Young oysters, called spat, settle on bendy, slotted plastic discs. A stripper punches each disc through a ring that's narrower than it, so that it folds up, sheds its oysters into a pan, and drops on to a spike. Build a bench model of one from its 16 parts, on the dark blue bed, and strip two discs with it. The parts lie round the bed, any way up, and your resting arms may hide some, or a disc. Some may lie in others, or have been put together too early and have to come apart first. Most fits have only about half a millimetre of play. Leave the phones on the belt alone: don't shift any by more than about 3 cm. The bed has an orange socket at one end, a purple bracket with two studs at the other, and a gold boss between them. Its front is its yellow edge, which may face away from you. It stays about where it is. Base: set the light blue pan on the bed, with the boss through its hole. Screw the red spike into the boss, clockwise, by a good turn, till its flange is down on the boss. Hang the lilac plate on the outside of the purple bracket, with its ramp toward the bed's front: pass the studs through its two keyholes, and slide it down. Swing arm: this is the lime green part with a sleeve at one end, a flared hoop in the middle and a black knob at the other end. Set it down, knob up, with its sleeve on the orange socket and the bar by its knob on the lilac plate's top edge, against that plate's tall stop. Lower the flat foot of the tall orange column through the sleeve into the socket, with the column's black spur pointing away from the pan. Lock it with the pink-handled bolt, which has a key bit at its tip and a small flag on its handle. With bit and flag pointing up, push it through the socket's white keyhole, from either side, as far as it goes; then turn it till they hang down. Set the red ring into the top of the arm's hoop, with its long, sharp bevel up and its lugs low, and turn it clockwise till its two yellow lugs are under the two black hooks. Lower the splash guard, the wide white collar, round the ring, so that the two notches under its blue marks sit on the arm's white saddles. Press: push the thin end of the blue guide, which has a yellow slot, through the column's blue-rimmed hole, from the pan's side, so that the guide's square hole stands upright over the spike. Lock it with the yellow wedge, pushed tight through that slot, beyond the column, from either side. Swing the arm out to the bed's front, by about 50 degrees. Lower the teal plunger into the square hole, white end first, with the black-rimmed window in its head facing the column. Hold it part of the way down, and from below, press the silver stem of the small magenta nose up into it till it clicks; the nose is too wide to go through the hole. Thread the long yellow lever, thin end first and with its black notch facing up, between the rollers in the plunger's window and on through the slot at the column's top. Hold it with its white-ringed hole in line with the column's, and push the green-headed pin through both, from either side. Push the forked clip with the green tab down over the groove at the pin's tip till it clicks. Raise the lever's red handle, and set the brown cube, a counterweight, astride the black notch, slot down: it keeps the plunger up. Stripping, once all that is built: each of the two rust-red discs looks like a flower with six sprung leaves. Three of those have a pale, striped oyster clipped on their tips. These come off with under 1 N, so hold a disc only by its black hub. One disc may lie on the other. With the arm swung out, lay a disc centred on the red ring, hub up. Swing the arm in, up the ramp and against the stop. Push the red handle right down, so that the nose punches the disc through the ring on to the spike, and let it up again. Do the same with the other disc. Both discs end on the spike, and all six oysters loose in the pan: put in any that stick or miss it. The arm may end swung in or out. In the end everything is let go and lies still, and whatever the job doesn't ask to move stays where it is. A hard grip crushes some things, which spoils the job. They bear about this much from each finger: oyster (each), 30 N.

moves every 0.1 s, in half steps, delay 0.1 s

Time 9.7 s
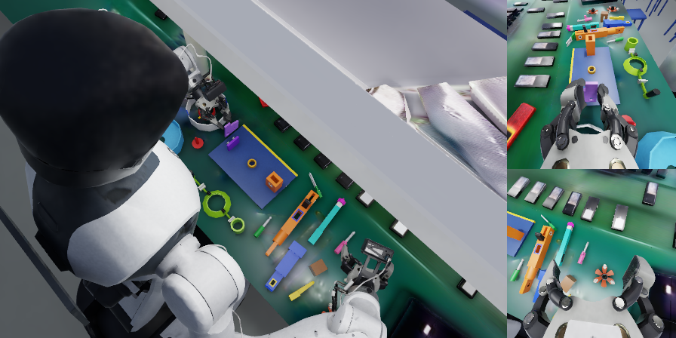C569 R580741278534560572590500457121e485723213 L480751379562534430425501434021e381679408

L491518492494500495490
L493514493494500497490e510504501
L494512495494500497490e510502501
L494512497496500496490
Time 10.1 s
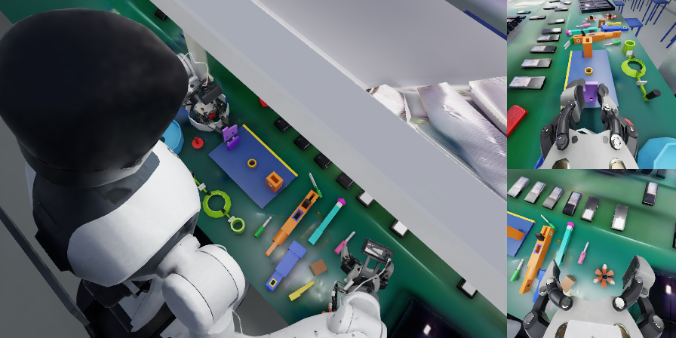C569 R580741278534560572590500457121e485723213 L478753377563528428425501434021e382681408

L494512497496498496490
L494514495497498497490
L496510496
L497504497
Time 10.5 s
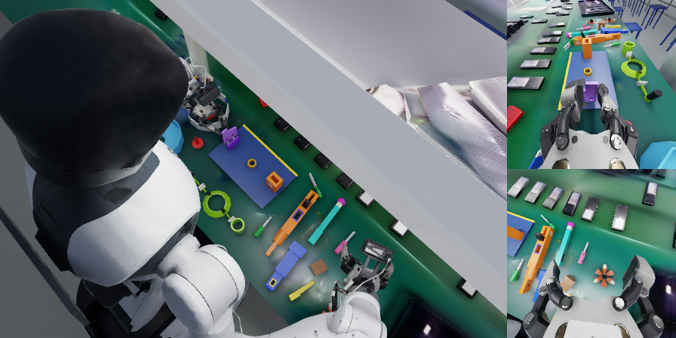C569 R580741278534560572590500457121e485723213 L477755377565525428425502434021e383682407

hold
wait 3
L500504500499496501490
L503508500497492503490
L501504499
